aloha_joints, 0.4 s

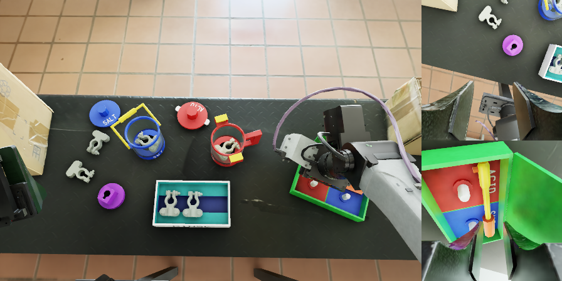R joints 4 86 52 -43 6 -63, 279 -262 63, 23 -10 -97, 88 -39 25, 26. L joints 37 61 78 -75 12 19, 183 334 261, 54 14 -83, 24 -97 0, 51. Camera 102 30 702, 38 1 -93, 1 -100 0
[0.642, 1.072, 1.368, -1.311, 0.217, 0.333, 0.58, 0.069, 1.498, 0.904, -0.746, 0.113, -1.102, 0.30]

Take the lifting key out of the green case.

[0.642, 1.072, 1.368, -1.311, 0.217, 0.333, 0.58, 0.082, 1.516, 0.904, -0.760, 0.151, -1.099, 0.29]
